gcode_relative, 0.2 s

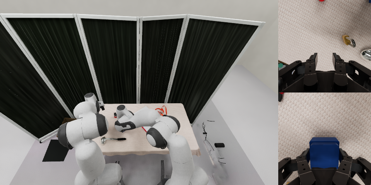R 462 214 52, -2 3 -100, -74 -67 -1, 58. L 502 463 141, 0 0 -100, -82 -57 0, 34. Camera -106 30 1158, 70 3 -71, 7 -100 2

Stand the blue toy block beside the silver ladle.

T1 G91 G1 X1.1 Y1.4 Z-4.5 A0.0 B0.0 C0.0 S18.0
T2 G91 G1 X0.4 Y0.2 Z0.1 A0.1 B0.0 C-0.1 S33.9
